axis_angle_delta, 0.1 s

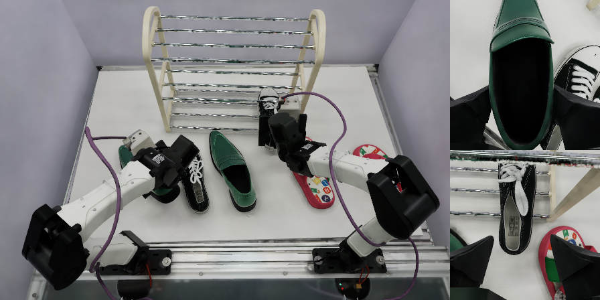R 380 -125 119, 88 -2 -48, -1 -100 3, 86. L 224 254 127, 52 48 -71, 69 -72 2, 77. Camera -169 48 948, 50 0 -87, -1 -100 0

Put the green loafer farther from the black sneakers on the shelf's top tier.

right position: -6.3 -0.1 1.5; rotation: 0.04 0.08 1.00 7.6; gripper: 8.5
left position: 2.9 2.8 7.4; rotation: 0.65 -0.69 -0.32 17.4; gripper: 6.6
